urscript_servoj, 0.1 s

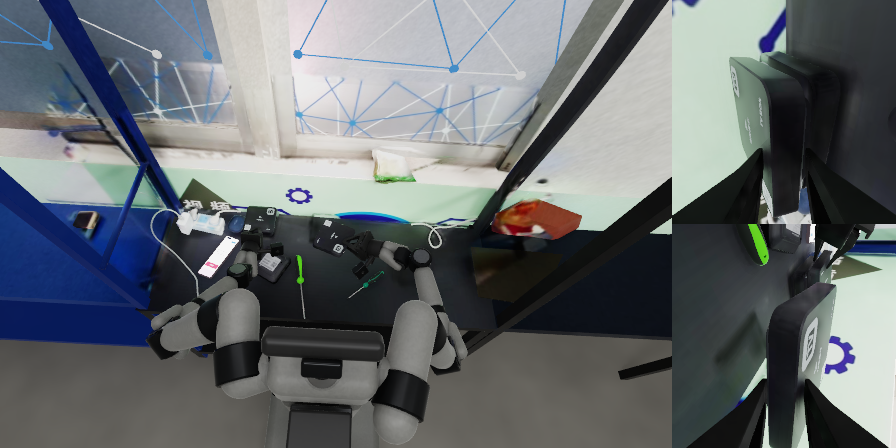R joints 2 29 -7 -103 -67 -58 -23, 458 -48 130, 35 83 -43, 16 41 90, 25. L joints -5 53 -34 -101 -40 22 2, 519 271 65, 90 -3 -44, -44 1 -90, 28. Camera -136 -12 1221, 52 0 -85, 5 -100 2
servoj([0.0326, 0.5080, -0.1153, -1.7972, -1.1750, -1.0086, -0.3945]) # right
rq_move(185) # right
servoj([-0.0823, 0.9208, -0.6015, -1.7669, -0.6925, 0.3918, 0.0415]) # left
rq_move(175) # left

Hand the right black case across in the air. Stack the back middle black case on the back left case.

rq_move(226) # right
servoj([-0.0802, 0.9159, -0.6008, -1.7680, -0.7013, 0.4039, 0.0414]) # left
rq_move(112) # left
